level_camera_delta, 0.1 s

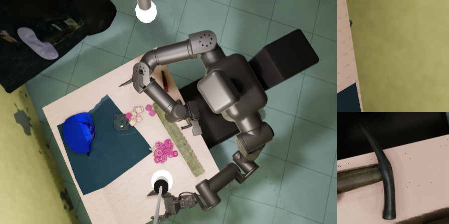R 115 1429 156, 0 100 1, -97 0 -26, 70. L -114 1311 -333, -96 24 -17, -18 0 98, 108. Camera 1512, 0 99 13, 100 0 0

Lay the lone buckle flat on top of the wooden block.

R481488509499519501501
